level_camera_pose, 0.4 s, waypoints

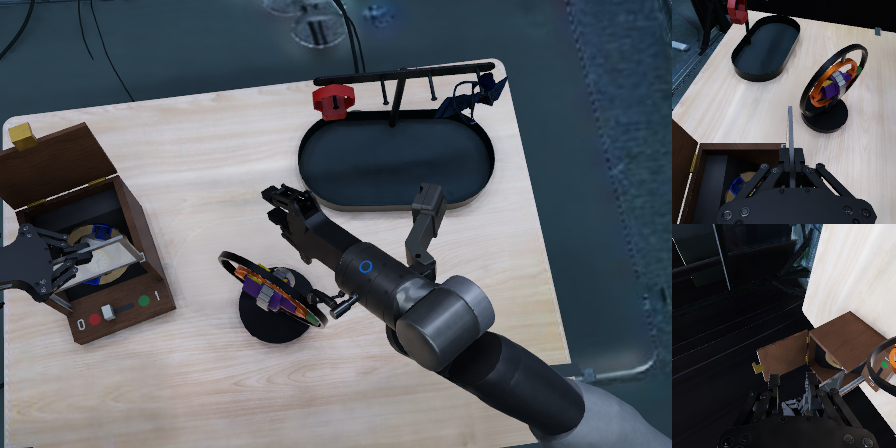R -68 834 285, -65 46 60, 16 86 -49, 25. L -300 897 247, 82 48 32, 37 -1 -93, 4. Camera 1121, 0 95 30, 100 0 0
R483709321435546560516586451025 L425724312582548532537499407004

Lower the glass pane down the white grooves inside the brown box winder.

R483709321435546561516586452026 L425724312582548532537500407000
